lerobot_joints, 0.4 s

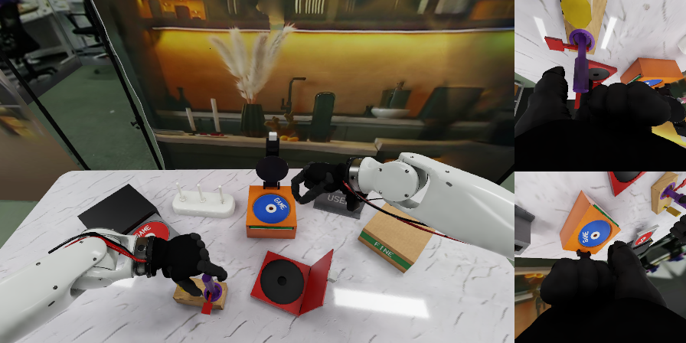R joints -33 -31 16 -92 3 -10 20, 467 -127 204, -38 80 -47, -91 -23 34, 0, tips 15 -142 183, 12 -160 185, 10 -130 121, 20 -128 110, 29 -125 98. L joints 85 -32 -55 -108 62 -42 8, 288 95 116, -34 -25 -91, 59 -81 0, 39, tips -48 131 183, -45 190 185, -16 137 116, -2 136 108, 9 134 100. Camera 74 -30 702, 71 1 -71, -1 -100 -2
{"right_j1.pos": -33.1, "right_j2.pos": -30.9, "right_j3.pos": 16.4, "right_j4.pos": -92.3, "right_j5.pos": 2.8, "right_j6.pos": -10.3, "right_j7.pos": 20.0, "right_grip.pos": 0, "right_thumb_x.pos": 14.6, "right_thumb_y.pos": -141.8, "right_thumb_z.pos": 182.6, "right_index_x.pos": 12.1, "right_index_y.pos": -159.8, "right_index_z.pos": 184.8, "right_middle_x.pos": 10.1, "right_middle_y.pos": -129.8, "right_middle_z.pos": 121.2, "right_ring_x.pos": 20.1, "right_ring_y.pos": -127.7, "right_ring_z.pos": 110.4, "right_little_x.pos": 28.9, "right_little_y.pos": -125.3, "right_little_z.pos": 98.1, "left_j1.pos": 84.7, "left_j2.pos": -31.7, "left_j3.pos": -54.5, "left_j4.pos": -108.2, "left_j5.pos": 61.6, "left_j6.pos": -41.5, "left_j7.pos": 8.1, "left_grip.pos": 39, "left_thumb_x.pos": -48.4, "left_thumb_y.pos": 131.0, "left_thumb_z.pos": 183.5, "left_index_x.pos": -44.7, "left_index_y.pos": 189.8, "left_index_z.pos": 184.7, "left_middle_x.pos": -16.1, "left_middle_y.pos": 136.5, "left_middle_z.pos": 116.3, "left_ring_x.pos": -1.9, "left_ring_y.pos": 136.3, "left_ring_z.pos": 108.1, "left_little_x.pos": 9.4, "left_little_y.pos": 134.0, "left_little_z.pos": 100.3}

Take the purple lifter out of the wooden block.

{"right_j1.pos": -33.1, "right_j2.pos": -30.9, "right_j3.pos": 16.4, "right_j4.pos": -92.3, "right_j5.pos": 2.8, "right_j6.pos": -10.3, "right_j7.pos": 20.0, "right_grip.pos": 0, "right_thumb_x.pos": 14.1, "right_thumb_y.pos": -142.2, "right_thumb_z.pos": 182.6, "right_index_x.pos": 11.7, "right_index_y.pos": -160.4, "right_index_z.pos": 185.3, "right_middle_x.pos": 10.0, "right_middle_y.pos": -129.8, "right_middle_z.pos": 121.1, "right_ring_x.pos": 20.1, "right_ring_y.pos": -127.7, "right_ring_z.pos": 110.4, "right_little_x.pos": 28.9, "right_little_y.pos": -125.3, "right_little_z.pos": 98.1, "left_j1.pos": 84.5, "left_j2.pos": -31.5, "left_j3.pos": -54.1, "left_j4.pos": -108.1, "left_j5.pos": 61.6, "left_j6.pos": -41.3, "left_j7.pos": 8.1, "left_grip.pos": 20, "left_thumb_x.pos": -38.6, "left_thumb_y.pos": 140.9, "left_thumb_z.pos": 181.6, "left_index_x.pos": -37.5, "left_index_y.pos": 181.8, "left_index_z.pos": 182.8, "left_middle_x.pos": -16.1, "left_middle_y.pos": 136.5, "left_middle_z.pos": 116.3, "left_ring_x.pos": -2.0, "left_ring_y.pos": 136.3, "left_ring_z.pos": 108.1, "left_little_x.pos": 9.4, "left_little_y.pos": 134.0, "left_little_z.pos": 100.3}
